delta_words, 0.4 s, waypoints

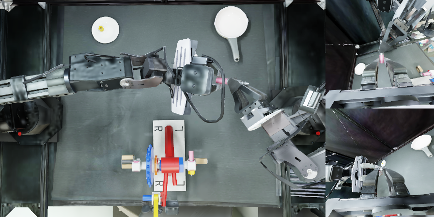R 152 496 86, -48 27 83, 59 80 8, 11. L 122 515 94, 90 44 -1, -9 17 -98, 13. Camera 832, -1 100 6, 100 1 0

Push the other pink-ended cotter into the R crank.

R up 1 open 16 L up 1 tipaway 0 close 13
